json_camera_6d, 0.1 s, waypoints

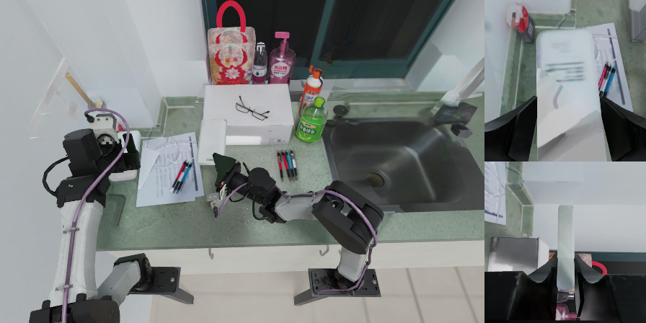R -84 -7 845, -86 -42 27, -1 -52 -85, 16. L -349 -20 783, -6 -46 89, 100 -6 4, 73. Camera 920, 0 -52 -85
{"right": {"position": [-0.084, -0.007, 0.845], "rotation": [-0.503, 0.742, -0.443, -0.012, -0.519, -0.855], "gripper": 0.016}, "left": {"position": [-0.349, -0.020, 0.783], "rotation": [-0.037, -0.886, -0.462, 0.997, -0.061, 0.037], "gripper": 0.073}}

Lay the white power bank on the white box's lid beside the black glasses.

{"right": {"position": [-0.089, -0.057, 0.880], "rotation": [-0.504, 0.736, -0.452, -0.021, -0.533, -0.846], "gripper": 0.000}, "left": {"position": [-0.349, -0.021, 0.783], "rotation": [-0.036, -0.886, -0.462, 0.997, -0.062, 0.041], "gripper": 0.058}}
